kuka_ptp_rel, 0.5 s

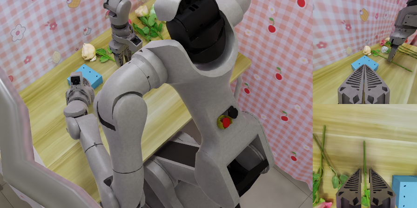R joints 35 -37 -122 -92 -30 31 49, 438 -139 23, 0 0 -100, -12 99 0, 31. L joints 80 20 6 -127 -1 32 -25, 452 65 87, 67 -52 -53, -61 -79 0, 0. Base. Camera -426 523 1356, 39 -39 -84, -70 -71 0

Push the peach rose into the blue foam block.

R: PTP_REL {A1 -0.51, A2 0.34, A3 -0.05, A4 0.64, A5 -0.36, A6 0.00, A7 -0.43}
R: GRIP(32.2)
